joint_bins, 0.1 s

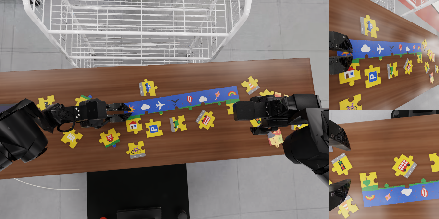R joints -14 -76 34 -121 13 40 79, 353 -391 139, -1 1 -100, 100 -4 -1, 61. L joints 136 132 103 -101 29 18 -34, 400 8 78, 6 -75 -66, -100 -3 -6, 6. Camera 301 -30 929, 12 -10 -99, -7 -99 9

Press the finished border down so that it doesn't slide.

128 128 128 128 128 128 128 156 126 129 125 131 131 127 130 13
